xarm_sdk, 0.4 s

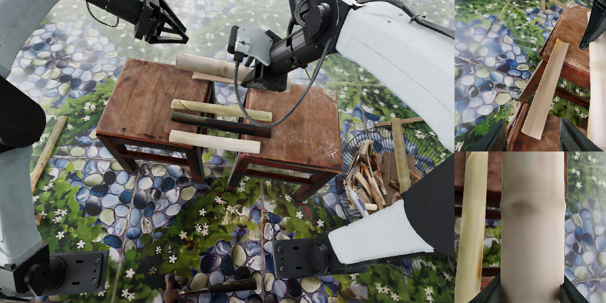R 377 -134 320, 28 52 -80, 96 -17 23, 36. L 464 10 359, 1 -83 -56, -96 -16 22, 39. Camera 29 -47 714, 39 -8 -92, -6 -100 6
right.set_servo_cartesian([377.3, -133.6, 320.4, 164.2, -33.5, 88.7])
right.set_gripper_position(307)
left.set_servo_cartesian([464.0, 9.5, 358.8, 158.4, -53.1, -62.8])
left.set_gripper_position(333)

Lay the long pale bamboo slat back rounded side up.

right.set_servo_cartesian([369.9, -128.9, 278.2, 177.0, -28.7, 80.8])
right.set_gripper_position(205)
left.set_servo_cartesian([474.7, 8.3, 336.2, 186.3, -48.8, -93.4])
left.set_gripper_position(328)
